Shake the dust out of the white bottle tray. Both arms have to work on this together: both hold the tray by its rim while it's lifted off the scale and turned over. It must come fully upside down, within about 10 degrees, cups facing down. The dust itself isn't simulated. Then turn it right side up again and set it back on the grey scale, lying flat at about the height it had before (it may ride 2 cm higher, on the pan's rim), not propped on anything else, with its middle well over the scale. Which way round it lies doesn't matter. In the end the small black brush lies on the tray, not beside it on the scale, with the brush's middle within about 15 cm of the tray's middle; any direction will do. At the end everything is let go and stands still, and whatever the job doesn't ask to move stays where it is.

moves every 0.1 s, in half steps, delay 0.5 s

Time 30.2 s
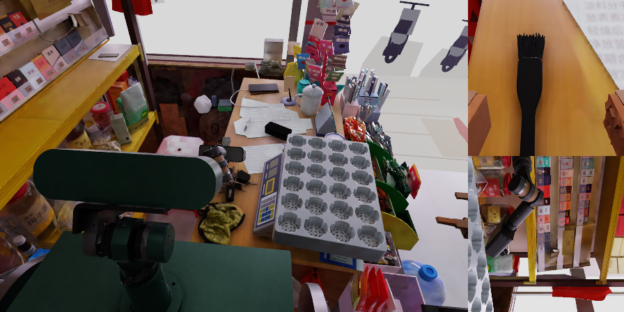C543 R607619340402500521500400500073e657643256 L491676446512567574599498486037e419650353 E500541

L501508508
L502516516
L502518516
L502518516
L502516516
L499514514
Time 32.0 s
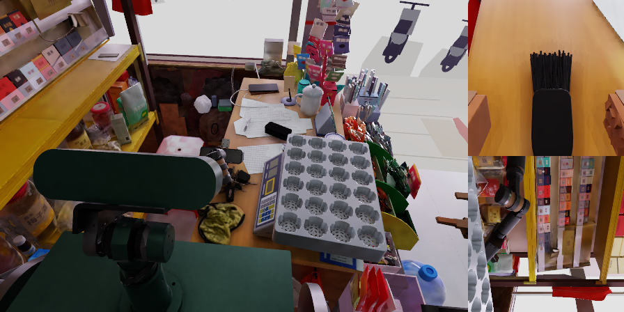C543 R607619340402500521500400500073e657643256 L490685455510565575599500486037e422648353 E500541

L500506502
L500506502
L500504502
L502504500
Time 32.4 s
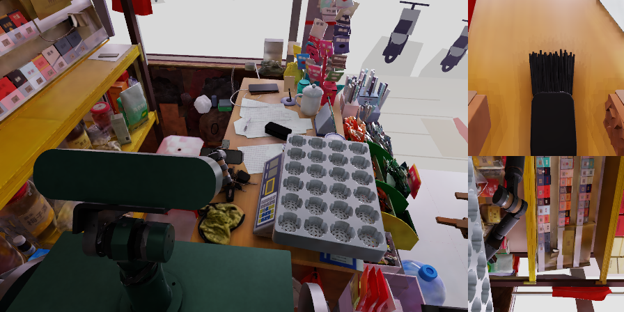C543 R607619340402500521500400500073e657643256 L490687455510565575599500486037e423648352 E500541

L502506500
L500504500
L500504500
L500506502
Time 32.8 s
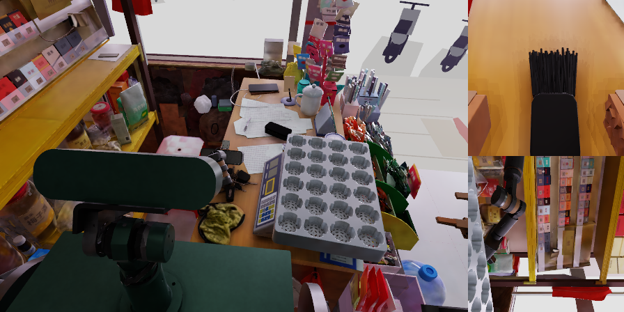C543 R607619340402500521500400500073e657643256 L490688456510565575599500486037e423648352 E500541

L500504502
L500504500
L500504500
L500506500
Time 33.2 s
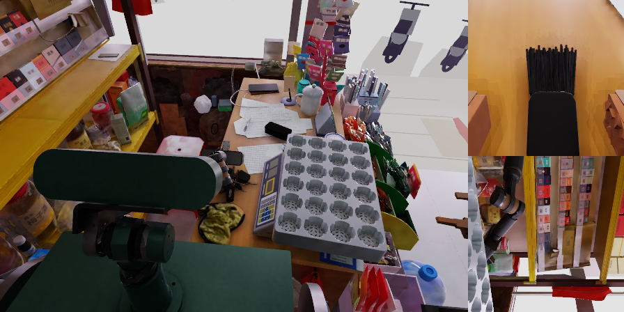C543 R607619340402500521500400500073e657643256 L490688456511565575599500486037e423647352 E500541

L500504500
L500502500500498500464
L500500500500500500464
L502500500500500500474
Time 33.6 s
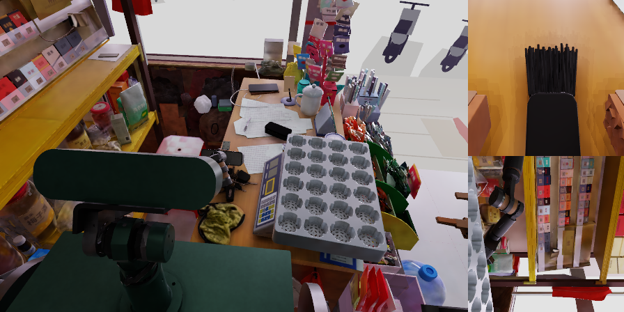C543 R607619340402500521500400500073e657643256 L490689457511565575599500486037e424647352 E500541

L500500500500500500486
L502500500500500500486
L500500500500500500486
hold
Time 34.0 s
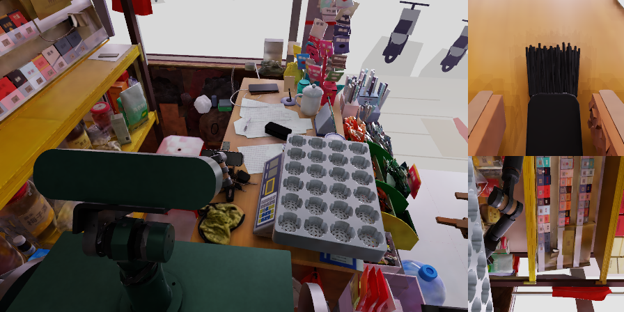C543 R607619340402500521500400500073e657643256 L491689456511565575599500486016e424647351 E500541

hold
hold
hold
hold
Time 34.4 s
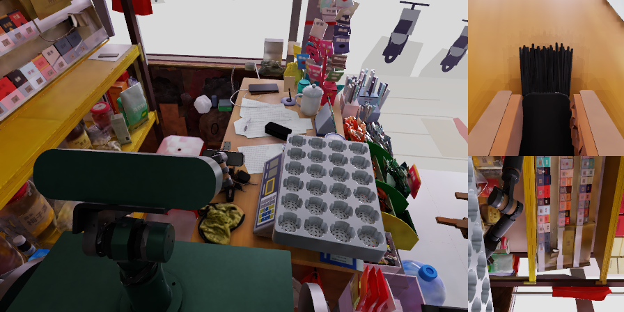C543 R607619340402500521500400500073e657643256 L491689456511565575599500486015e424647351 E500541

hold
L500486500
L500472502
L509444491500506500490
L516418482500510500490
L529408469502518500490
L538402458502526500490
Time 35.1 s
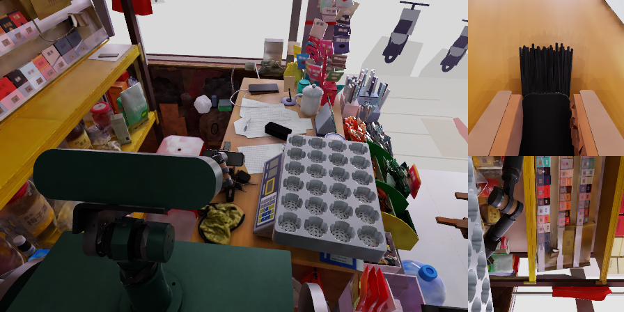C543 R607619340402500521500400500073e657643256 L491689456511565575599500486015e424647352 E500541

L542406452500528498490
L543406450500528498490
L545410447500530498490
L547414447502532500490
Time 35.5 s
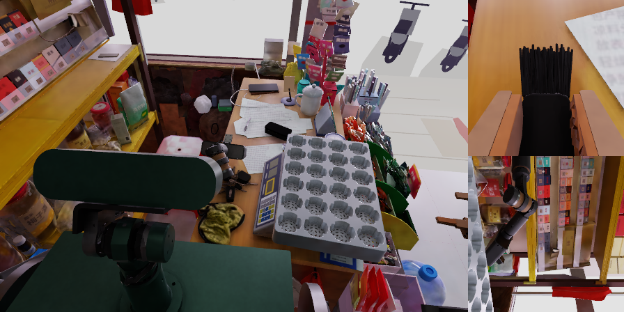C543 R607619340402500521500400500073e657643256 L495674451516565574597501477015e421645355 E500541

L545420447502530500490
L543426450500528498490
L524458474500516500490
L504488496
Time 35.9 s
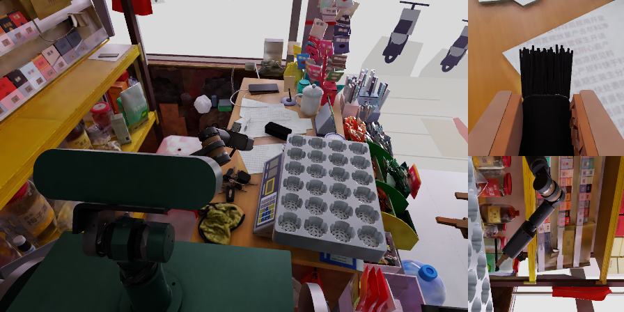C543 R607619340402500521500400500073e657643256 L504654440533566568590500456015e419641358 E500541

hold
hold
hold
L509504491500504500490e504502498
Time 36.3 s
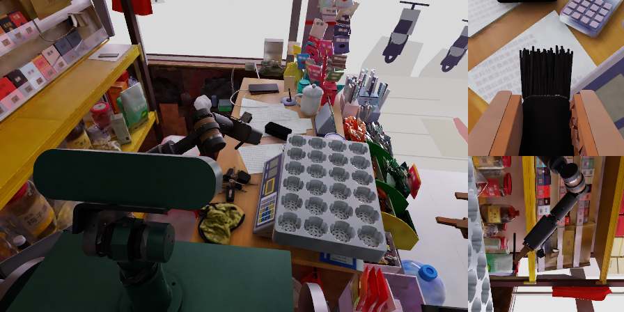C543 R607619340402500521500400500073e657643256 L512639431545565561580501440015e420637360 E500541

L537512468498516502490e511500493
L569522441497532506490e525496486
L594526413497544506490e536496478
L608526387494552505490e542496474
L614524370496558502490e545494469
L613516360498558498490e545492467
